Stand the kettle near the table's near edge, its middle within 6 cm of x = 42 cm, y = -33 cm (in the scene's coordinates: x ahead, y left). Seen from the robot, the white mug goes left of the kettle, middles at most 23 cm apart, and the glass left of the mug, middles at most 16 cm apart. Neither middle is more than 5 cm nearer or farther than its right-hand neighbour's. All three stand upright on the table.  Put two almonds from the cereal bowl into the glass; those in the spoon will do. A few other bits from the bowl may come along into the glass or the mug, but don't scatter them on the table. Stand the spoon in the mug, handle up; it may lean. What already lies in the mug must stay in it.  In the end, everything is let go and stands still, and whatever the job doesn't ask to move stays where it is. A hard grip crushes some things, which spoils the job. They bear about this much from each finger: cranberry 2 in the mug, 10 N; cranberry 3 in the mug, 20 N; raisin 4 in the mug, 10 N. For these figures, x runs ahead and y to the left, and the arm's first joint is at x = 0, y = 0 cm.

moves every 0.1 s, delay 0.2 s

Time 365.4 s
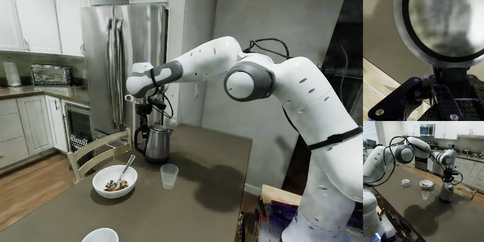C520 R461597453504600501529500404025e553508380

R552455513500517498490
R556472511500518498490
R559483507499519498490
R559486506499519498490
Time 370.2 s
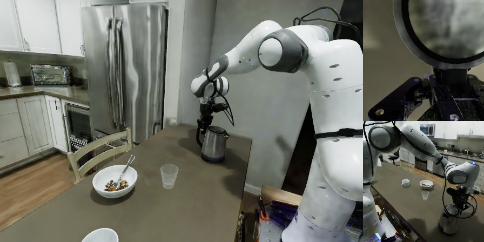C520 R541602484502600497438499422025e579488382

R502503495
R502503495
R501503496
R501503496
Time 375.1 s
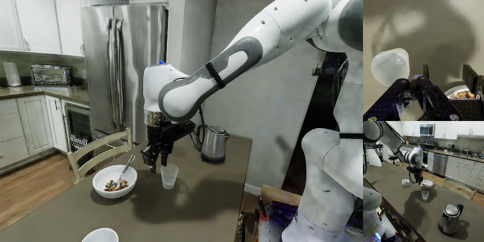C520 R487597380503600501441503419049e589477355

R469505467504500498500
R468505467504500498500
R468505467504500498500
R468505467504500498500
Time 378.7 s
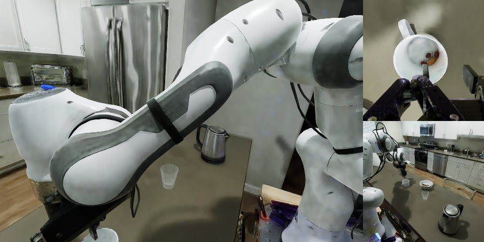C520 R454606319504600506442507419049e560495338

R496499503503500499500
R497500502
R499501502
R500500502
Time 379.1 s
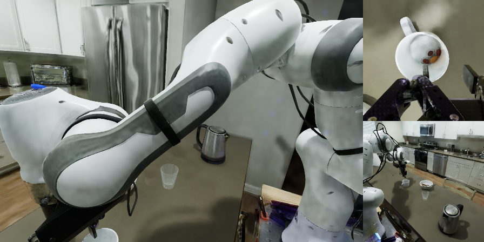C520 R453606319505600508442510419049e559495337

R500500502
R500499502
R500499502
R500499502
R500499502
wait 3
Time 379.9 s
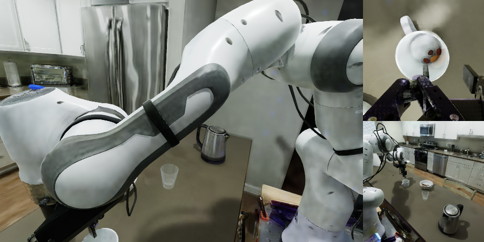C520 R453606320505599509442511419049e559496337

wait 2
R500507500
R500513499
R499527498
R497539497
R495545496
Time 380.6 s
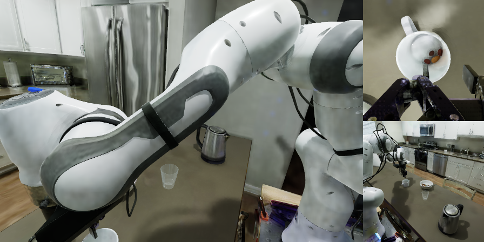C520 R454608320507599510443512419049e557497336

R495541496
R495533496
R495519497499500502460
R495508498499500503460
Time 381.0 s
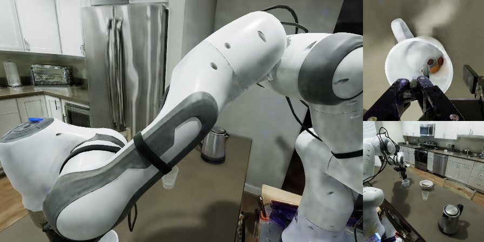C520 R454619319508599510443513419049e554501335

R494501498498500503460
R495498498498500503464
R495499498498500503474
R496499498498500502483
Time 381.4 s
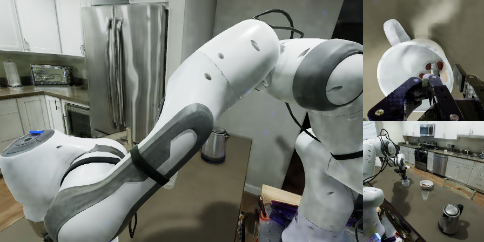C520 R454623319508599511443513419021e553503334

R497500498499500502493
R497500498498500502493
R497500498498500502493
R497500498
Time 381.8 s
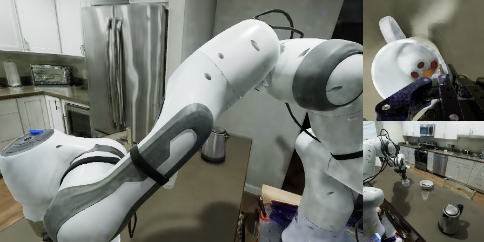C520 R453623319507599510443513419006e553503334

R497500498
R497500498
R497500498
R498494499
R500489499
R502478500
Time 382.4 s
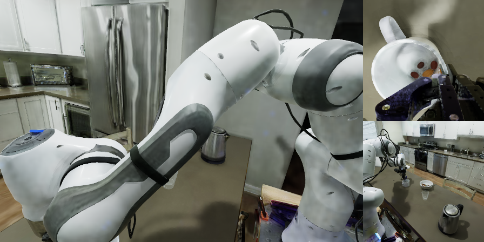C520 R452623319506599510443512419006e553503334

R502466500
R503462500
R505462500
R508472501
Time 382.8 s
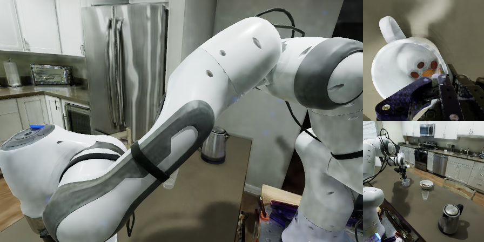C520 R451618318504599510443510419006e554501335

R508481501
R509488501
R509492501
R508492501
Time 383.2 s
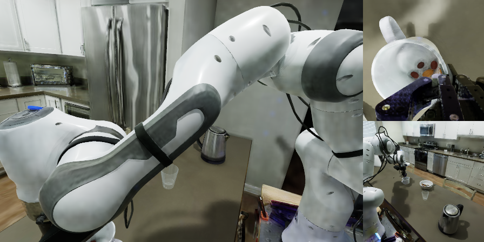C520 R451613318503600509442509419006e556499335

R508492501
R508492501
R508492501
R508492501
R507492500
R504493500
R502495500
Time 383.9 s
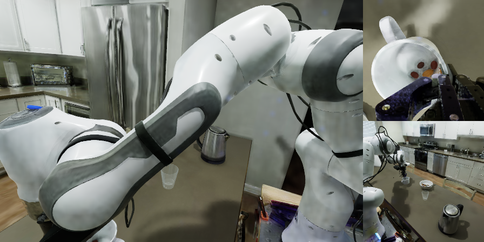C520 R452613319505599509442511419006e556499335

R502498500
hold
hold
hold
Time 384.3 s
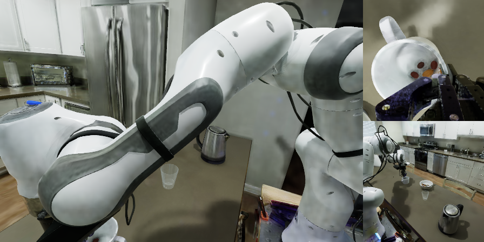C520 R452612319505599509443511419006e556498335

R508499503
R514499505
R528499511
R539499515
R545499518
R548498520
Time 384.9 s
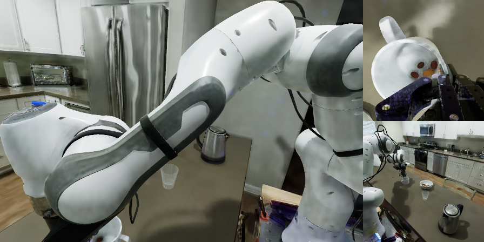C520 R456612320507599509443512419006e558497336

R549498522500500503493
R549498524500499503493
R548498527500499504493
R547498529500499504493
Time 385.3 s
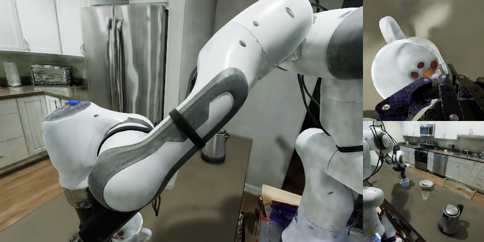C520 R470612326509599509442512419006e567489339

R546498530501499504493
R544498533501498504493
R541498534501498504493
R539497535501498504493
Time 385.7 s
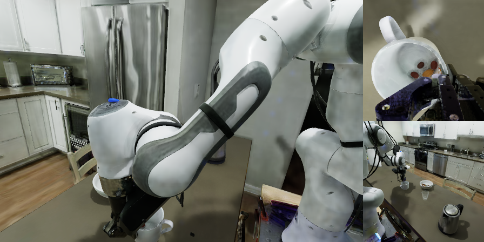C520 R483612335509599508442512420006e576483343

R537497537501498504493
R535497538501498504493
R533497538501498505493
R531497540501498505494
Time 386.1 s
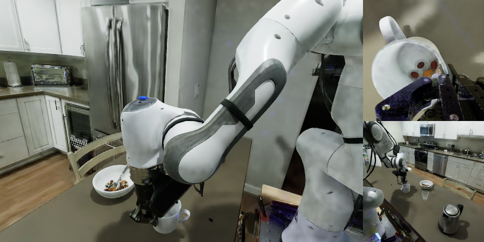C520 R493612344510599508442512420006e584479347

R529497541502498505493
R528497542502498504493
R525497543502498504493
R522497543501498504493
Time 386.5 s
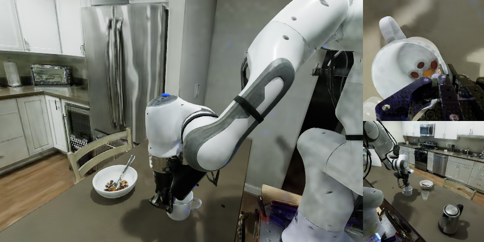C520 R504612357509599508442512420006e593476351

R520497544501498504494
R518497546501498504493
R516497547502497505493
R514497547502497505493
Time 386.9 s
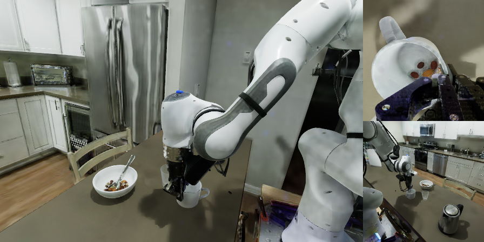C520 R511612370510599507441512420006e598475354

R513497547502498504494
R511497547502498504494
R510497548502498504493
R509498549503498504493
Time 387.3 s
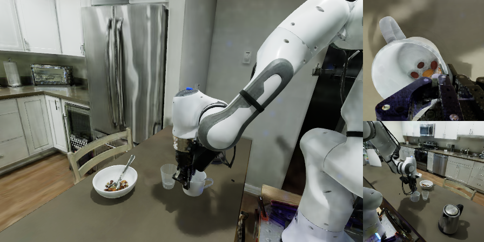C520 R516612384509599507441511420006e601475356

R509498550503498504493
R508498550503497503493
R508499550503497503493
R507499552503497503494
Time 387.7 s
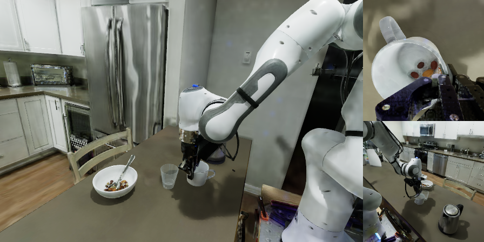C520 R520612396508599507441510420006e603475358

R505499552503498503493
R500500541504498502493
R497509534504498502493
R494516528504498501494
